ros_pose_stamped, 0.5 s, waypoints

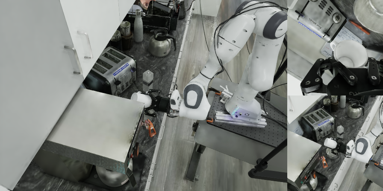R 510 361 162, 98 6 -19, -16 80 -58, 70. Camera 229 953 989, 26 -59 -77, -91 -42 1
pose: {position: {x: 0.5099, y: 0.3605, z: 0.1617}, orientation: {x: -0.261, y: 0.726, z: -0.181, w: 0.609}}
gripper: {position: 0.0701}

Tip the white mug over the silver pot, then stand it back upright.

pose: {position: {x: 0.5107, y: 0.3618, z: 0.1583}, orientation: {x: -0.159, y: 0.755, z: -0.096, w: 0.629}}
gripper: {position: 0.0301}
